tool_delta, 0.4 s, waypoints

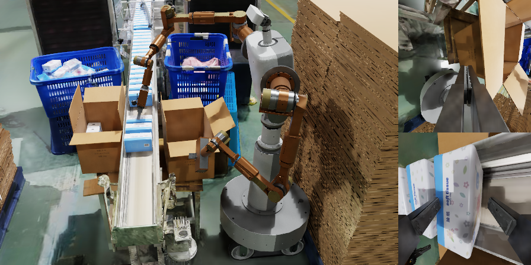R -322 1061 1709, -24 90 -37, -10 36 93, 62. L -12 1178 1483, -23 74 63, 3 -64 77, 0. Camera 1490, 0 56 83, 100 0 0

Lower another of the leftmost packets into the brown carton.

R508513479491499498505 L495497501500500500500
